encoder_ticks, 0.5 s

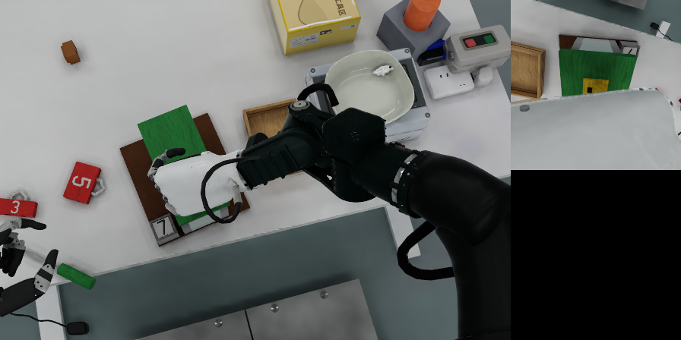R joints 87 -5 -29 53 -126 -35 23, 434 14 194, 17 4 -98, -24 97 0, 31, tips -27 123 159, -32 176 177, -33 125 126, -53 131 115, -72 137 105. L joints 10 40 -72 -95 81 16 -27, 381 217 260, 25 -96 -15, 88 16 45, 31, tips 29 117 194, 31 184 204, 39 130 153, 60 135 147, 81 139 140. Camera 155 -14 1118, 28 -7 -96, -25 -97 0
3043,1987,1723,2647,612,1650,2315,31,-27,123,159,-32,176,177,-33,125,126,-53,131,115,-72,137,105,2161,2500,1234,963,2972,2227,1741,31,29,117,194,31,184,204,39,130,153,60,135,147,81,139,140

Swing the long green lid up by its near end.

3061,1969,1733,2683,627,1668,2323,36,-27,124,159,-32,176,177,-33,125,126,-53,131,115,-72,137,105,2123,2539,1261,1011,3046,2200,1733,39,29,117,194,31,183,204,39,130,153,60,135,147,81,139,140
